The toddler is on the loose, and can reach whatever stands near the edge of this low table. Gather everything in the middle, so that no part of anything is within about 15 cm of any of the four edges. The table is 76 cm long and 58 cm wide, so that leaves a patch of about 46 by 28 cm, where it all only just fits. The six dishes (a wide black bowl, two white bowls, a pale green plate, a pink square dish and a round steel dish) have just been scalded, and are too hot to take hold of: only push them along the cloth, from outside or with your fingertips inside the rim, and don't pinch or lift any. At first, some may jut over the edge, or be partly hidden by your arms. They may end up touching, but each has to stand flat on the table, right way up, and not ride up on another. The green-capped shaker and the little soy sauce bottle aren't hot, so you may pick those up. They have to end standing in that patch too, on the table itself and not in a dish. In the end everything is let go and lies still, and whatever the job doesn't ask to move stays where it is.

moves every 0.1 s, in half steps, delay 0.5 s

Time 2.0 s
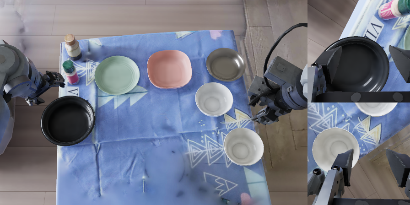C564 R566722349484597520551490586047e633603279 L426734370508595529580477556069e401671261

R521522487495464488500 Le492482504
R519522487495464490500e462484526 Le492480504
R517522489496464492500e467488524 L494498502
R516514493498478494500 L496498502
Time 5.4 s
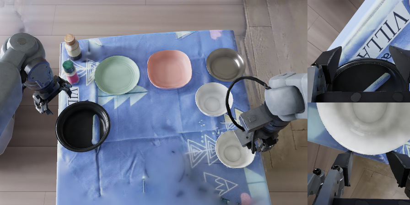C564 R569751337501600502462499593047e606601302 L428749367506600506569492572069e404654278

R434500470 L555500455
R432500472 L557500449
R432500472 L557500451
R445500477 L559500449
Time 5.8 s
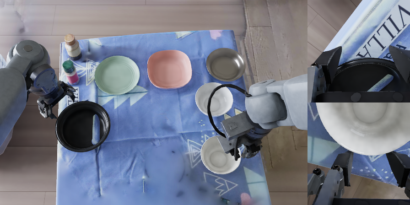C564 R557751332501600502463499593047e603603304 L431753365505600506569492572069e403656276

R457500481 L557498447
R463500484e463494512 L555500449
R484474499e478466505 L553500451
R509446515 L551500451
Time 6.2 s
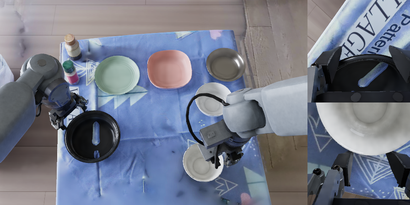C564 R545751327501600502463499593047e598605307 L441753356505600506569492572069e400658272

R522432529 L553500447
R513458517 L536500468
R516486533 L534500466
R523498551502498500500e490488501 L542500458
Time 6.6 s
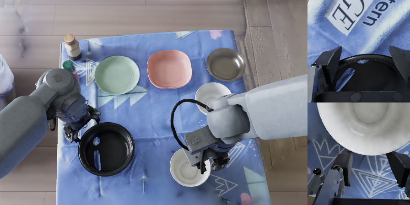C564 R537750324500600501462499593047e593605309 L451753347506600506569492572069e399660269

R532496574e492490502 L555500447
R530496574504500500500 L555500447
R530498574506500500500 L557500449
R532498572 L559500449e506500506
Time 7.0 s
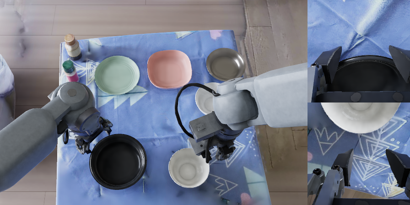C564 R539741329500600501462499592047e594597307 L459753339506600506569492572069e398661267

R532498568502502500500 L549500457e503494510
R532498574504502500500 L538496468
R528498572 L534496474
R528498570504500500500e504522504 L517470491500504500500
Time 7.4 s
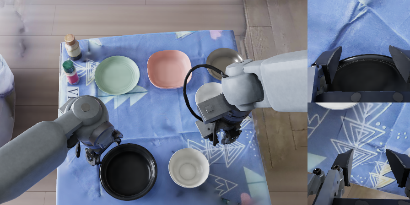C564 R543740339499600503461497592047e594596307 L466753331505600506569492572069e398663265

R528498570e506526502 L500444504500506500500
R526498570504502502500 L491424523504504500500e481456517
R515496549 L493450516e485462515
R517496549504500502500 L484474529506510502500
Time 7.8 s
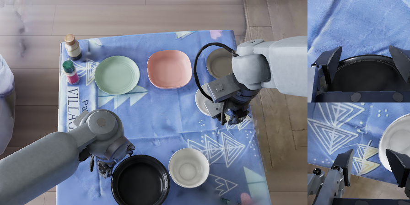C564 R550740355499600505462495592047e594598308 L475753323505600506569492572069e399663266

R517498557 L473488545508518504500
R528498572 L464486560510518507500
R515496547 L462486564510518507500
R503496520 L462490564510520507500
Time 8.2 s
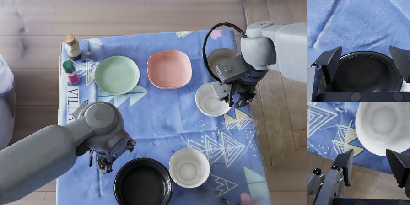C564 R555739366499600507462493592047e594602309 L475744323505600506570492571069e398659268

R494500502 L464490560510518505500
R494500498 L465490558508518504500e495470514
R494500498 L460488562508518506500e497468516
R496500500 L460486562510516507500
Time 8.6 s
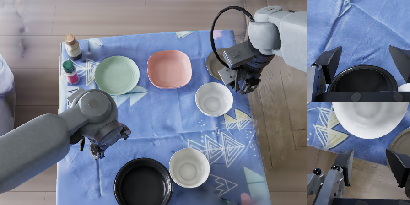C564 R560739378498600508462491592047e592606310 L470740333503599511579491561069e396654271

R496500500 L464488560510518507500
R496500500 L464490560510520507500
R496500500 L464490560510516505500
R494500500 L467490558508518504500
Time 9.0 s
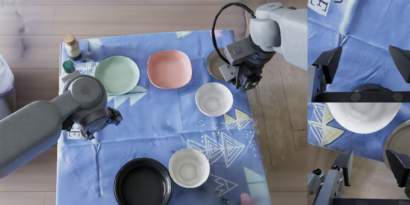C564 R561739379498600509462491592047e591607310 L463738345502599517587490548069e396649273

R496500500 L464490560508520506500
L466488560510516507500
L466488560510516505500
L466490560508520504500e505466518
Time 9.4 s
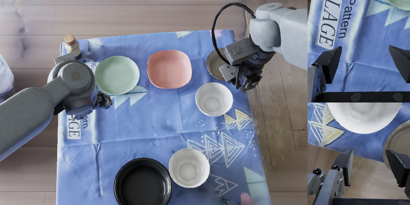C564 R561739379498600509462491592047e591607310 L455735357500597523593491535069e396645275

L465488558508518506500e507458522
L462486562510518509500
L466490560510518507500
L467492552508516504500
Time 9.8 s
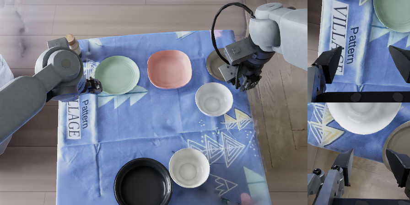C564 R560739379498600509462491592047e591607310 L449733369500596530597493522069e396642276

L478494533504510502500e509464519
L482496529504508502500e511462521
L484496531504510504500
L482498527504508504500
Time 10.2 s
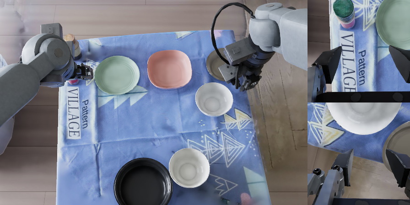C564 R560739379498600509462491592047e591607310 L443730380501594535599496509069e397637279

L487498521504506502500
L493500518502506502500e513468517
L495500516e517460521
L491494518504504504500
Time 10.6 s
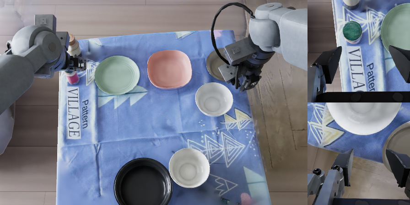C564 R560739379498600509462491592047e591607310 L438729388503592539600497500069e399632282

L489498515504504502500
L495502512502506502500
L495500510e515472515
L502500504e513472513
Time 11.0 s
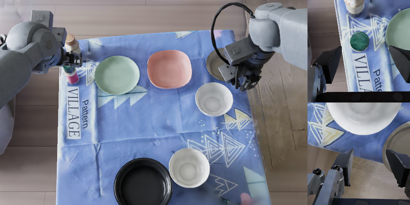C564 R560739379498600509462491592047e591607310 L435729392503592540600499495069e401628285

L498496504
L500500502
L504502500
L504502500
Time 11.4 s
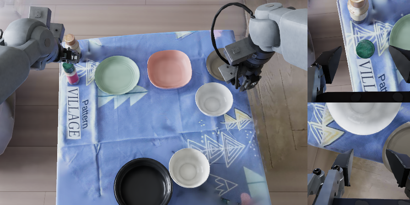C564 R560739379498600509462491592047e591607310 L433729395503591542600500492069e402625286

L504502500
L504502500
L506502500
L506502500
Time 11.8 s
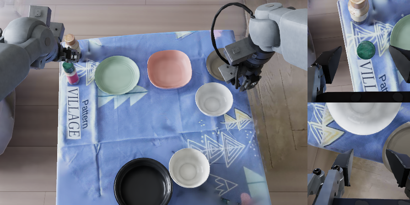C564 R560739379498600509462491592047e591607310 L433728396503591542600501491069e404623288

L506502500
L504502500
L504502498
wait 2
R500522498 L504526500
R500542498502500500500 L504550500
R500556496 L500564496
R502556498 L496560500
R498544498 L496544502e521510515
R492530498 L498534500e519500513
R473514488 L498512502500502500460
R457504481 L498502504500502500460
R440500468e498498500 L498500502500500500460
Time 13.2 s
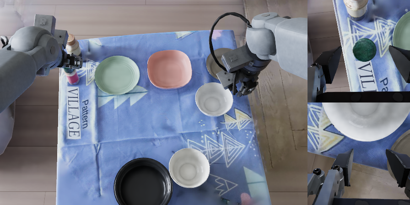C564 R560747378497600509462491592047e589612311 L434737396503591542600501491069e406626289

R432498464e498498500 L500498502500500500460
R428498462 L502480500500500500466e504472504
R432500462 L502462500500500500466e498458504
R432500466 L504436504502502500466
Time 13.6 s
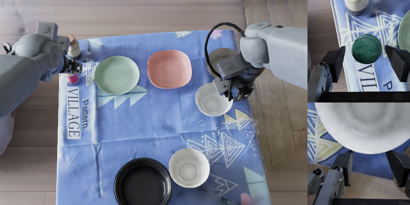C564 R557752377498600509462491592047e587616312 L434743396504591542600500491050e409628291

R438498470 L504428500
R457498477e498506500 L498442500
R453498475e500510500 L504472500
R444500469 L506496498e512478507
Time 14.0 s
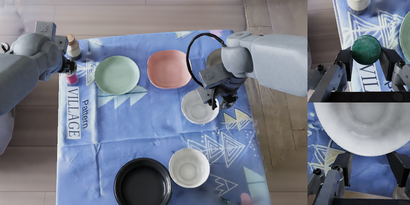C564 R547752371498600510462491592047e586615312 L433743395503591541600500491035e409626292

R434500462 Le516478509
R428500460
R430500462 L502496502
R432502462e482518503
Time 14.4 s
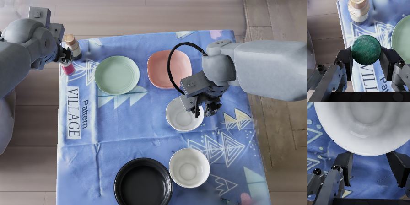C564 R534752365498599510462490592047e583615313 L433729396504590542600500491035e407617290

R432500464e480520503 Le514484507
R432500462 Le516480509
R434500464
R438500466
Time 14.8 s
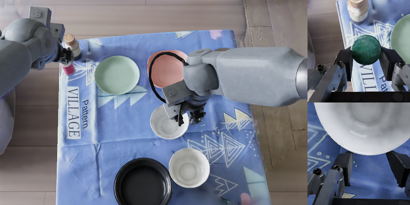C564 R522752358498600510462490592047e579617314 L433730396503591542600501491035e408614291

R451500473
R461500478
R488470493 Le514486507
R506442504 Le518482509
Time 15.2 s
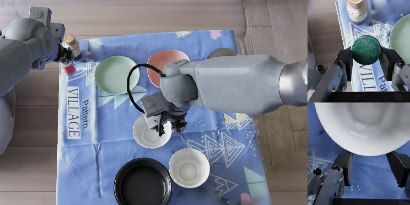C564 R510752352498600510462490592047e574619314 L433729396504591542600500491035e410612292

R511448513
R512464535504506502500
R511470549502510502500
R516476571504514502482
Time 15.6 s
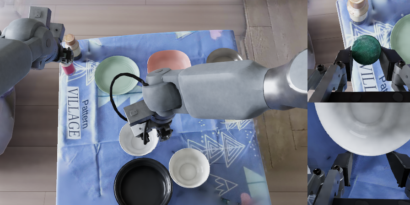C564 R501752346498600509462491592047e569620315 L433729396504591542600500491035e410612292

R515486583506516502482 Le512488505
R517498579506516502472 Le514486507
R516500577506516502481
R514498575504516502475
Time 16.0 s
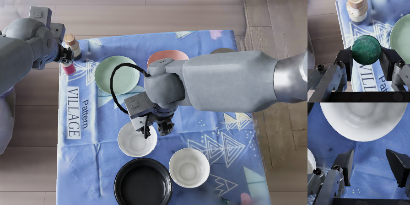C564 R502743349497600509463490592047e572615315 L433729396504591542600500490035e412610293

R514496577504516502483
R513496579506516502492
R516498577506516502500e486532499
R514498571504516502500e484534499 Le514490507
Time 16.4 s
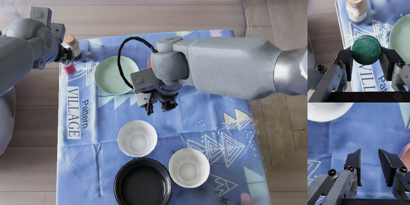C564 R505741364497599513473487595022e571616315 L433729396504591542600500490035e414608294

R510498561504514504500 Le516488507
R509498553504510502500
R508498531502506500500
R507498524502506500500
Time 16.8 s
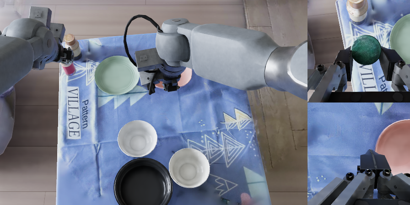C564 R508741378497599516483484597000e567620315 L433729396504591542600500490035e414608294

R507500522
R507500524502504502500
R507500522 Le512492505
R505500518502504500500 Le514490505
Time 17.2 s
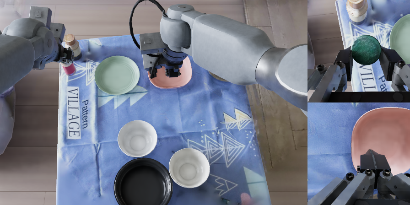C564 R509741388496598518491482598000e564625314 L433729396504591542600500490035e416606295

R503498516502504500500
R503500516500504500500
R507500516500506500500e492520496
R503500512e498516498
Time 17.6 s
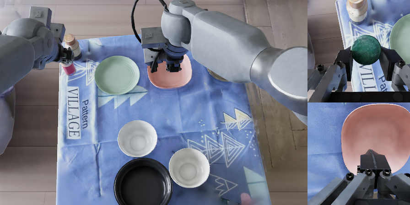C564 R510741393496598519494481598000e561627314 L433729396504591542600500491035e416606295

R500500504
R504498502
R504498502
R504500502
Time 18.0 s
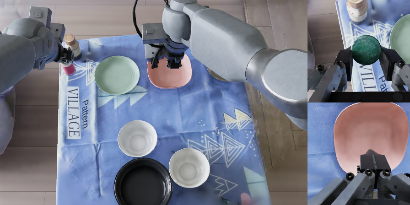C564 R511741396497598519496480598000e559628314 L433729396504591542600500490035e418605296

hold
R504498502
hold
hold
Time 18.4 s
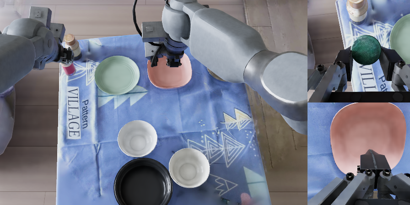C564 R511741397496598520497480598000e559630313 L433729396504591542600500490035e418605296

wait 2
R502530496496500500500
R502560492492500500500
R503560490492500498500
R502546468488502499500
R497536450484504503500
R498528458488502501500
R505514450486500499500 Le512492505
R508502434480500497500 Le514492505
R509498442482500497500e524504501
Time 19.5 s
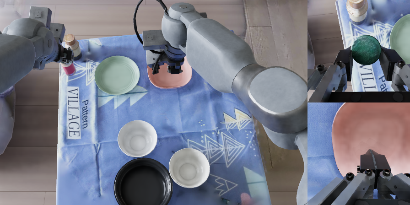C564 R512750394498599515496484599000e554639311 L433729396504591542600500490035e418605296

R505498440480498499500e518508499
R502498428476500501500
R505500440480500499500
R507500440480500499500
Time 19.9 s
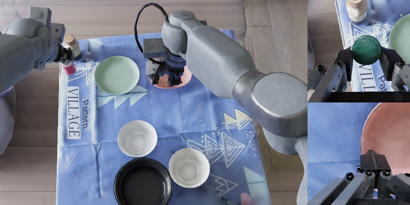C564 R512754384498600504497495600000e556643310 L434729396504591542600500490035e419605296

R512500433478500497500
R511500441482500497500
R509500440492500500500 L519498477
R510500432 L541496456
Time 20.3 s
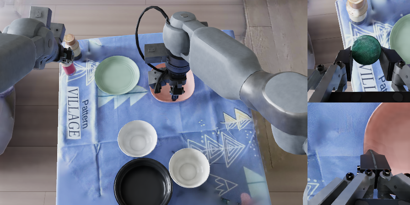C564 R514753371500599490497510599000e560643310 L433729396504591542600500490035e419604296

R508500436 L547500451
R498496434 L549502449
R500496432e550482499 L547498447
R504498436e534456506 L549498447
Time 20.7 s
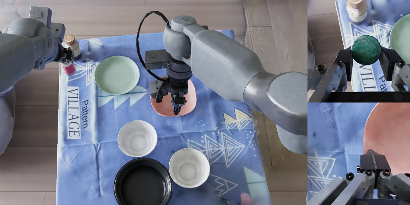C564 R516753359501597477498523597000e563643310 L434729395503590542600501491035e419603296

R507498446 L551498445
R515500457500498494500 L551498443
R514500463e497446512 L549498447
R517472491 L547498449e484500491
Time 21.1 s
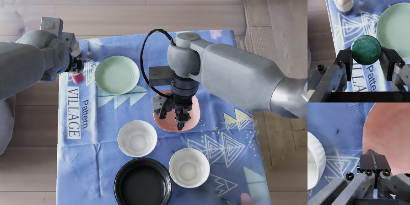C564 R518753349501597477498523597000e576642310 L441729388503590543600501491035e418599295

R510444509502498498500 L545498451e482504491
R505428524506500500500 L549498449
R509450519 L534500462
R522480533510500501500 L536498462
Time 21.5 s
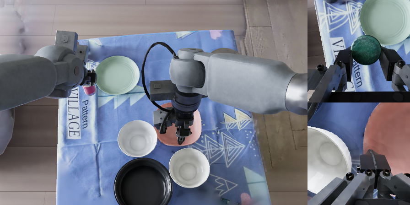C564 R517753337500597476499524597000e581632311 L450728378503590543600501491035e418595293

R533496552514502501500e510474499 L543496456
R537498560516504501500e508470498 L553496447e494508500
R538496566518504499500 L541518456e494526506
R538500566518504499500 L530538466
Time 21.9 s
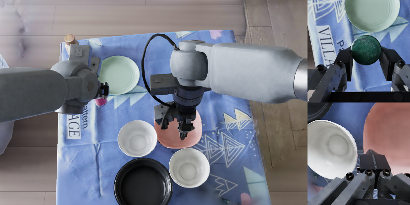C564 R518742338501598478498522598000e581620313 L460727368504591542600500491035e416594292

R536500564518504501500 L522546469
R536500564518504501500 L515544483
R536500566520504501500e506482498 L504546494
R532500562518502501500e500480500 L498544500e500544508
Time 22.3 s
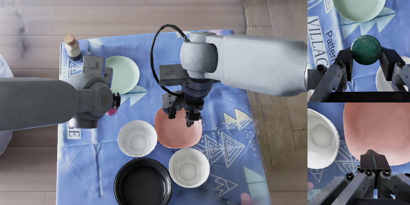C564 R523741348500599487499513599000e583615313 L468727360504590543600500491035e416594292

R540498562518502499500 L498528502e496534504
R536500566518504501500 L498516502
R538500562516504501500 L498506506
R536500562518504501500 L498508502
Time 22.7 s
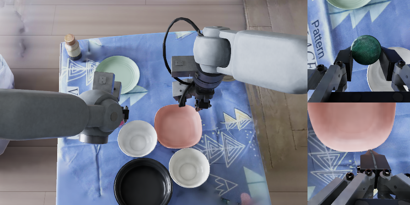C564 R530741360499600500502500600000e587614312 L472735355504591542600500490035e417600294

R536500566520504501500e502498498 L498508502
R537502560516504501500e498498500 L498508502
R538500562516504499500 L500504502500500502520
R534498568520504501500 L500502502500500502520
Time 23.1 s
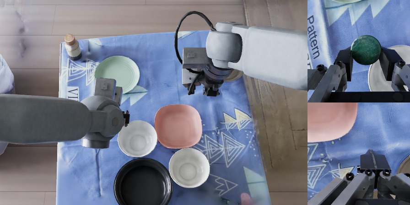C564 R536740371498599511503489599000e588612311 L472740355504591542600500490035e417605295

R533502560518502501500 L500500500500500502518
R539502560516504501500 L498500500500498500506
R536500566518504501500
R536500564518504501500
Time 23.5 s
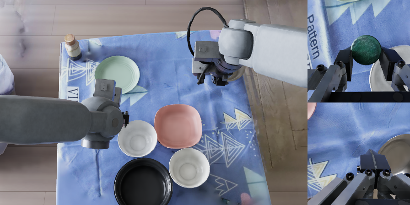C564 R543741383498597523506477597000e590612311 L472742355504591542600500491035e417606296

R522500535510502501500 L498472500
R509500511 L500442500
L502440504
L496460528504494500500e485494489
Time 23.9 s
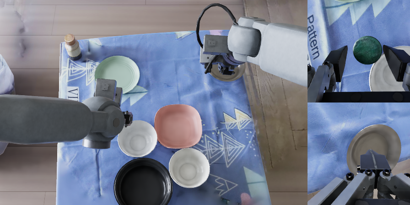C564 R548740396497594535508465593000e591615311 L472742356503591542600501491053e418606296

L485472549506488500500e488512495
L485476553506486500500
Re492492504 L485492557508484500500
Re490490503 L484508565508484500500
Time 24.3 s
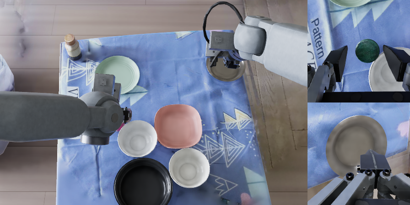C564 R553740404498591542510458590000e591617310 L472735356503591542600501491053e416602294

L482516569508482500500e509546513
L478512575510480501505e507552510
L480514575510480499505
L480514575510482501500
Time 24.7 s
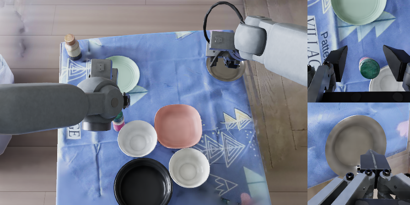C564 R553740404498591542510458590000e591617310 L470729363500589545600501498053e414602293

L482514573510482501500
L480514573510480501500e519556511
L476514573510480501500e518562507
L478516573508480498500
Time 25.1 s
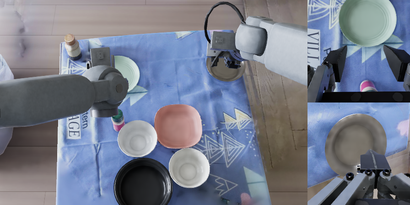C564 R553741404498591542510458590000e591616311 L467732377494586550599500512056e417610296

L478514573508482500500
L478510569510482501500
L483506545506488500500e520540503
Re490492503 L488506535504490500500e514540499
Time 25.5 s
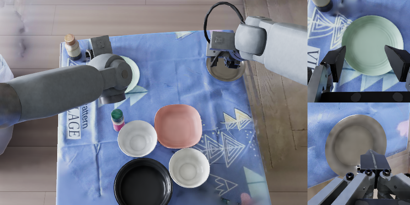C564 R553741404498591542510458590000e590616311 L464734390488583555597499522058e422618299

Re490492503 L488508533504490498500
L486508531504490500500
L488504527504492500500
L493502524504494500500
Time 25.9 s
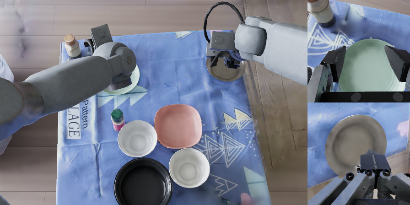C564 R553741404498591542510458590000e590616311 L461738405481580558594497535058e430628301

L495504518
L495504516502496500500
L495504516e510526497
L497504516502496500500e510528497
